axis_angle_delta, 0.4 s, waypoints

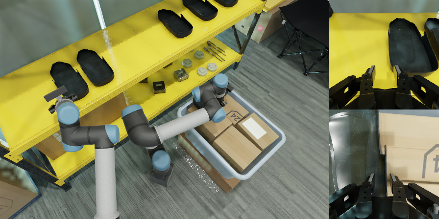R -211 -672 348, -8 -17 -98, -91 41 0, 28. L 487 -201 643, 68 -38 -62, -49 -87 0, 35. Camera -183 142 1503, 19 -48 -86, -93 -38 0

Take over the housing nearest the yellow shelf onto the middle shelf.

right position: 0.0 0.0 0.2; rotation: -1.00 0.06 -0.02 0.4; gripper: 0.0
left position: 0.0 0.0 -0.1; rotation: 0.45 -0.19 0.87 0.4; gripper: 3.5
